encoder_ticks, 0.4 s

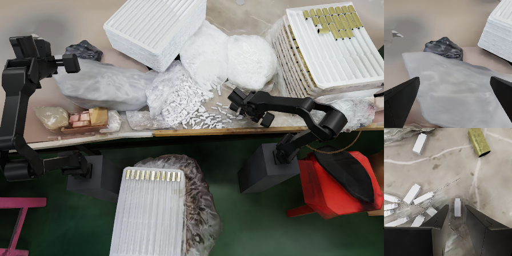R joints 43 83 37 -40 23 77, 207 -320 22, 32 -23 -92, -57 -82 1, 18. L joints 1 70 74 -45 0 1, 352 427 287, 76 1 -65, 0 -100 -1, 86. Camera -239 -26 989, 38 -2 -92, -7 -100 -1
2535,2991,2474,1597,2309,2919,18,2057,2846,2891,1540,2050,2059,86

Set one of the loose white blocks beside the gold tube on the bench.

2531,3003,2459,1624,2309,2917,11,2057,2846,2891,1540,2050,2059,86
